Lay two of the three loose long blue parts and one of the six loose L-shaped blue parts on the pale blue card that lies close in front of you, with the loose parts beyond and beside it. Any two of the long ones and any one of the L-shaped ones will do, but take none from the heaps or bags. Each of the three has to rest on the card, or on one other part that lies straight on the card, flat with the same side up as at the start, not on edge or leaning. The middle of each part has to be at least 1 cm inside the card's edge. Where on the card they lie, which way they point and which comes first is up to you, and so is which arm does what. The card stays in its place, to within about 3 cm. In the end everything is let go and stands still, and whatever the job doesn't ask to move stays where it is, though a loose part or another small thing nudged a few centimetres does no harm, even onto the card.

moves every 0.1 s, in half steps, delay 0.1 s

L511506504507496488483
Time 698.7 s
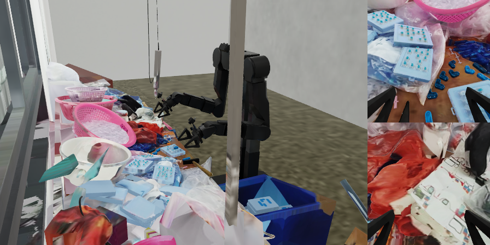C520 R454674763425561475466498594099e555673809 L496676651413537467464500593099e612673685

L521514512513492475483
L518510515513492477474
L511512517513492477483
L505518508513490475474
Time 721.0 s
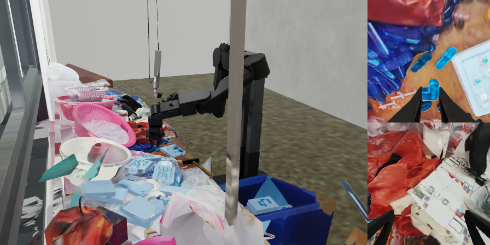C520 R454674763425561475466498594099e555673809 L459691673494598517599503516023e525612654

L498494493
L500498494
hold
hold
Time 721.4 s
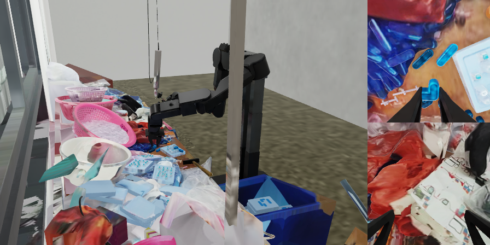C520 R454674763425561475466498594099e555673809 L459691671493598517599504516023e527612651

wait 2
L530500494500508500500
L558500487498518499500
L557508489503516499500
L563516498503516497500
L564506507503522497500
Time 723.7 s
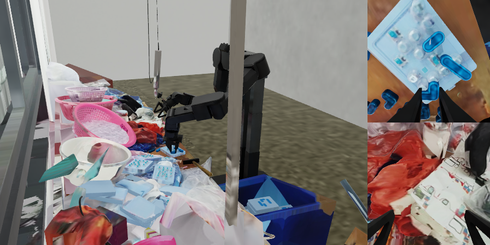C520 R454674763425561475466498594099e555673809 L486696666501598519599501487023e541610634

L497504501
L497504501
L497502503
L496500505
L498500506
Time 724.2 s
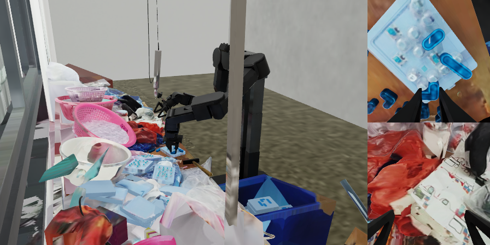C520 R454674763425561475466498594099e555673809 L486697665502598518599501488023e541610634

L499500504500502500523
L499498502500502500523
L499498502500500500515
L499498504
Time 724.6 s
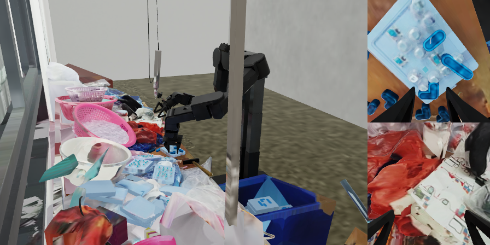C520 R454674763425561475466498594099e555673809 L485697665502598517599501487045e540610634

hold
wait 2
L497476497
L494452493
L469456503496510505495
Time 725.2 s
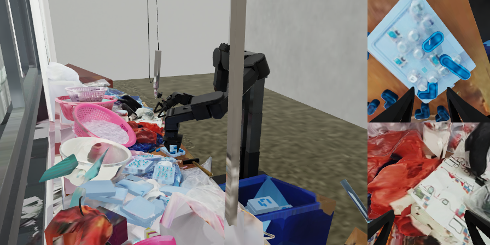C520 R454674763425561475466498594099e555673809 L485694666503598517599499486045e538608635

L453472519493518506495
L447492540490524505491
L443502551489528502491e425466577
L461502530491518501491e444468558
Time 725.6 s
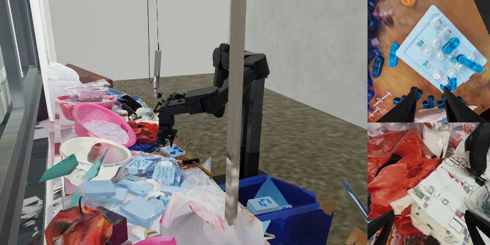C520 R454674763425561475466498594099e555673809 L475690674502599515596502471032e530603642

L456500509484518503491
L461506507487518501494
L461506520489516502500
L475502516492510504500
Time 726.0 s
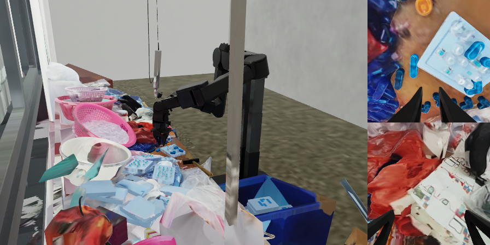C520 R454674763425561475466498594099e555673809 L467690679502600507591502458023e521598654

L483510500493508502500
L486520491493508502500
L484520496491508501500
L486516508496508500500
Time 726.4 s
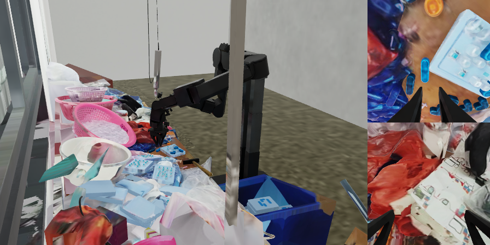C520 R454674763425561475466498594099e555673809 L463692681500600504588502452023e517598661

L494514500494506500500
L500516489
L502518490
L503520493
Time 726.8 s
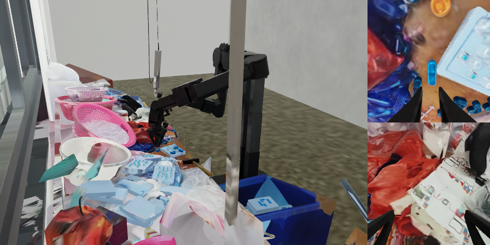C520 R454674763425561475466498594099e555673809 L461693681499600502587501450023e516599665

L507526498
L510524497
L508516496
L507510494
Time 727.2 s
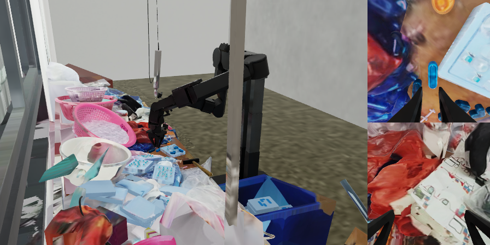C520 R454674763425561475466498594099e555673809 L462696681500600502587501450023e516600666

L506508496
L506508496
L505508498
L505508498
L505508498
L501504498
